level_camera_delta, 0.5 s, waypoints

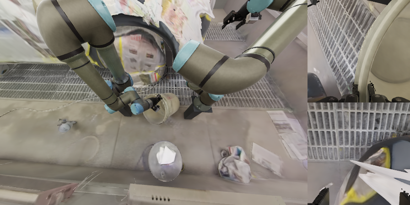R 502 321 704, 2 88 48, -100 0 5, 88. L 46 699 368, 56 62 55, -49 78 -39, 12. Camera 1147, -2 90 43, 100 2 0

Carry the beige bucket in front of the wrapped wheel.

L404547424522500474489
